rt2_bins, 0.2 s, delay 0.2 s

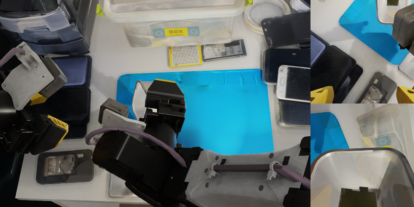R 290 95 74, 91 11 -40, 42 -29 86, 63. L 236 256 151, 34 -42 -84, -77 -64 1, 63. Camera -1 -2 702, 41 15 -90, 6 -99 -13

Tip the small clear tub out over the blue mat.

0 126 123 127 103 126 126 94 128 128 128 128 128 128 86
